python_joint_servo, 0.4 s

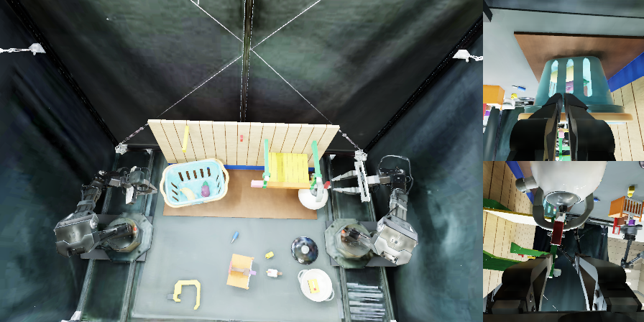R joints -119 -22 48 57 105 45, 176 -361 248, -3 93 -37, -98 -9 -15, 29. L joints 107 -22 60 -50 74 127, 177 362 112, 4 -76 -65, 100 5 -1, 0. Camera -216 12 1228, 44 -1 -90, 2 -100 2
right.servo_j([-2.082, -0.392, 0.834, 0.989, 1.841, 0.784])
right.gripper.move(0.029)
left.servo_j([1.862, -0.391, 1.048, -0.865, 1.290, 2.213])
left.gripper.move(0.000)

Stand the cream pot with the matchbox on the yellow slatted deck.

right.servo_j([-1.938, -0.433, 0.799, 0.927, 1.869, 0.421])
right.gripper.move(0.030)
